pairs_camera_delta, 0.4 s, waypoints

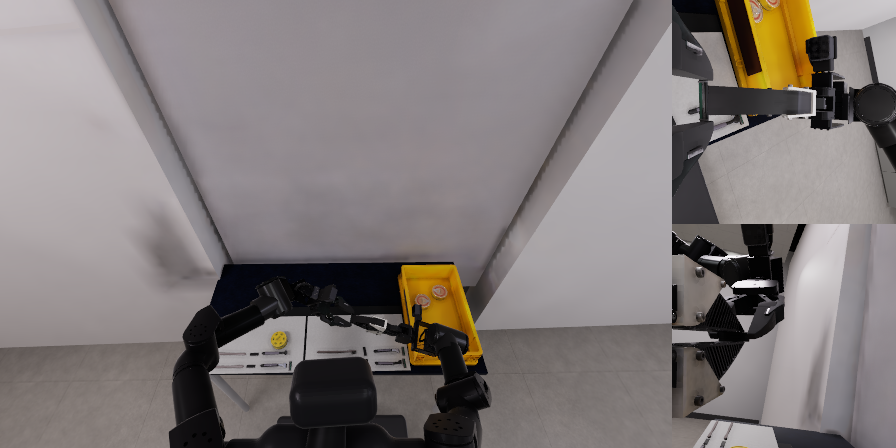R 70 364 1165, -96 -26 8, -8 55 83, 11. L 55 357 1161, 80 48 35, -24 80 -55, 38. Camera 1398, -4 -69 -73

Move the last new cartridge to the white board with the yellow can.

R: position x=+0 y=+0 z=-1 rotation rx=-0.4 ry=+0.1 rz=-0.1 grip=+15 | L: position x=+0 y=+1 z=+1 rotation rx=+0.0 ry=-0.1 rz=+0.1 grip=-38
